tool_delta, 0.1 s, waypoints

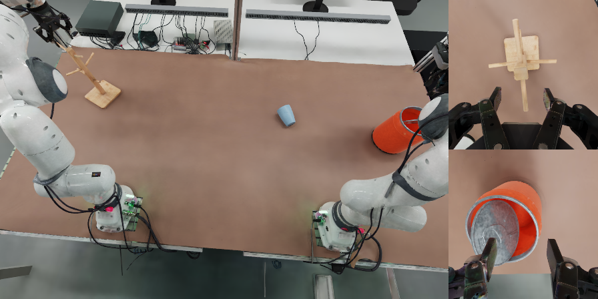R 897 745 615, -2 99 -11, 21 11 97, 53. L -720 704 842, -2 100 0, 61 1 79, 60. Camera 1097, 1 92 40, 100 -1 0

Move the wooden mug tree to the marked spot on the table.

R464517525499499481499 L518499521499498491499
